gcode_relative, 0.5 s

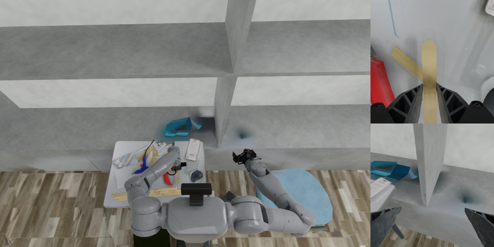R 468 -305 206, 81 20 -55, 24 -97 1, 82. L 395 118 46, 0 1 -100, 12 -99 -1, 17. Camera -159 20 1510, 55 2 -84, 0 -100 -3

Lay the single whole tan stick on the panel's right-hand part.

T2 G91 G1 X-94.5 Y90.5 Z5.1 A-0.2 B-0.2 C0.9 S10.9
